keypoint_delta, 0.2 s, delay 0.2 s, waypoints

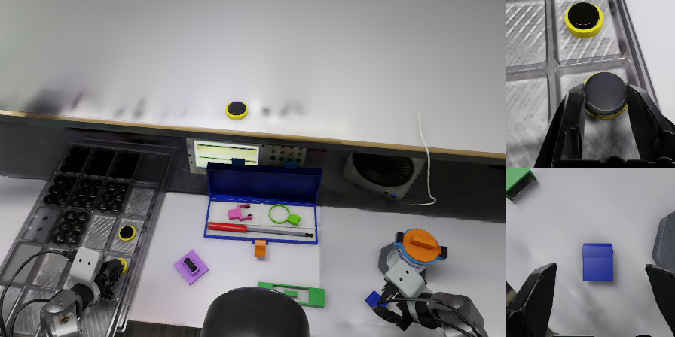R 288 759 204, -33 87 37, 75 0 66, 67. L -306 781 278, 21 62 76, 97 -1 -26, 28. Camera 820, 1 82 58, 100 -1 0

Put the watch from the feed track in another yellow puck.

R500500500497500495502501502 L503508501471500507526499492
